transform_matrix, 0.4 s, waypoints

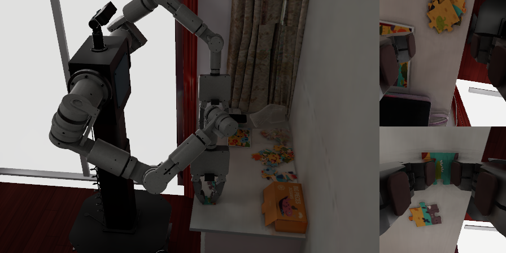R 481 -251 10, -2 2 -100, -100 -7 1, 36. L 479 172 83, 3 -22 -97, -99 -13 0, 101. Camera 539 -1560 1284, -9 82 -56, 99 10 0
right matrix: 0.072 -0.997 -0.016 0.481 -0.997 -0.072 0.020 -0.251 -0.021 0.015 -1.000 0.010; gripper: 0.036
left matrix: 0.129 -0.991 0.026 0.479 -0.966 -0.132 -0.223 0.172 0.224 0.004 -0.974 0.083; gripper: 0.101

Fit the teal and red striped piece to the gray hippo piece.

right matrix: 0.577 -0.816 -0.011 0.477 -0.816 -0.577 0.016 -0.253 -0.019 -0.001 -1.000 0.010; gripper: 0.035
left matrix: 0.129 -0.991 0.025 0.479 -0.966 -0.132 -0.223 0.172 0.224 0.004 -0.974 0.083
